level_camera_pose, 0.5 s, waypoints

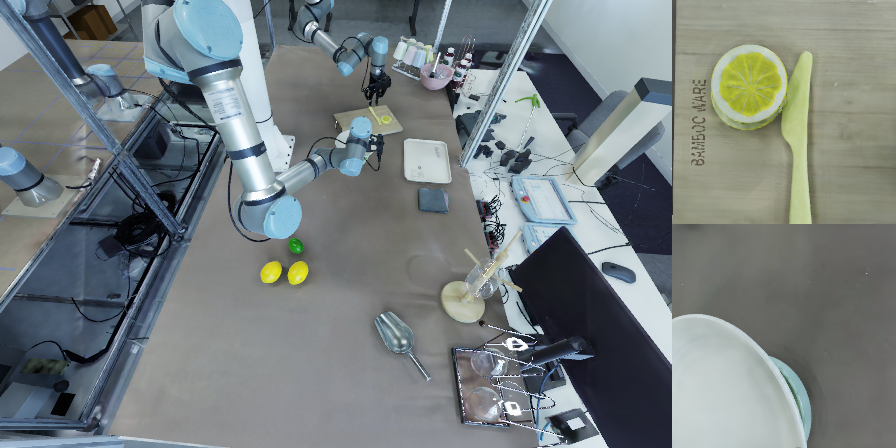R 97 878 998, 2 87 50, -4 50 -87, 4. L 217 920 1497, 1 100 1, -95 1 -32, 35. Camera 997, 1 81 58, 100 -1 0
R524719500502587550496550413004 L554730624501600501405501468035

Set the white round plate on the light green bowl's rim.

R524725500502587550496550413000 L554730624501600501405501468034
